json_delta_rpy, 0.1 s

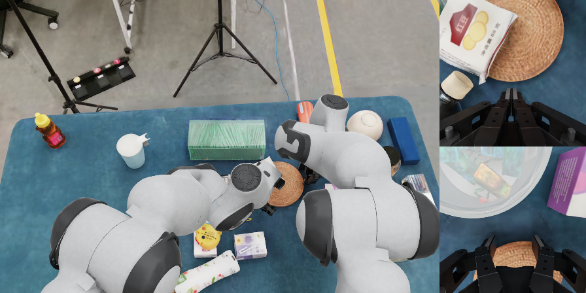R 591 -295 22, -15 9 -98, -98 -10 14, 50. L 494 -144 24, 17 -16 -97, -68 -73 0, 1. Camera 54 -42 1178, 49 1 -87, -2 -100 -2

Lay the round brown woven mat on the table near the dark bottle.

{"left": {"grip": 0.00}}
